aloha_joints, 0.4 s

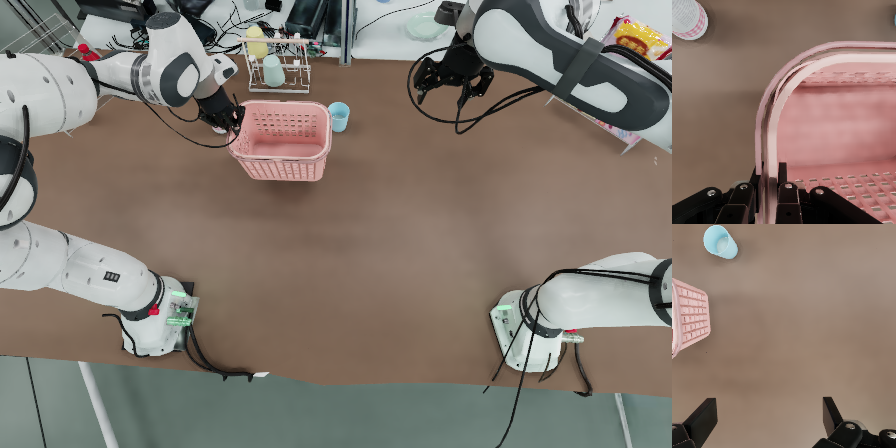R joints 20 -15 14 -110 11 100 33, 378 -200 446, 0 13 -99, 1 -99 -13, 88. L joints -16 -8 -6 -136 -10 131 -16, 450 325 228, 0 -14 -99, 2 -99 14, 15. Camera -179 6 1063, 39 1 -92, 4 -100 0
[-0.282, -0.136, -0.106, -2.375, -0.172, 2.288, -0.275, 0.17, 0.354, -0.259, 0.246, -1.924, 0.190, 1.744, 0.574, 0.99]

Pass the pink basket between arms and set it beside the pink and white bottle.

[-0.273, -0.071, -0.092, -2.420, -0.180, 2.397, -0.228, 0.00, 0.354, -0.259, 0.246, -1.924, 0.190, 1.744, 0.574, 1.00]
